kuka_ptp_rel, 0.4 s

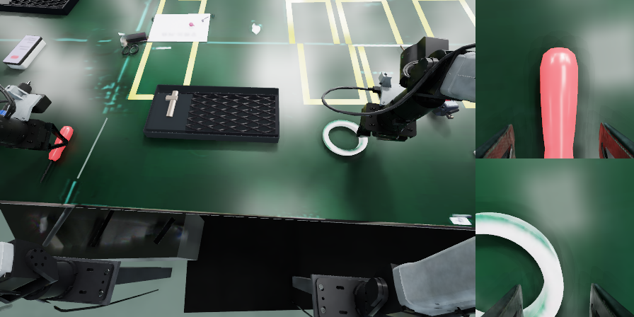R joints -9 104 68 -42 -1 -2, 363 -365 39, 20 -2 -98, -13 -99 -1, 47. L joints 29 96 56 -35 10 30, 310 450 38, 32 -2 -95, -4 -100 1, 58. Camera 45 -69 521, 44 6 -90, 6 -100 -3

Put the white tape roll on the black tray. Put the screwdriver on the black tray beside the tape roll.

R: PTP_REL {A1 0.08, A2 0.98, A3 -1.30, A4 2.29, A5 0.01, A6 0.07}
R: GRIP(47.5)
L: PTP_REL {A1 0.00, A2 0.93, A3 -1.51, A4 2.49, A5 0.01, A6 0.01}
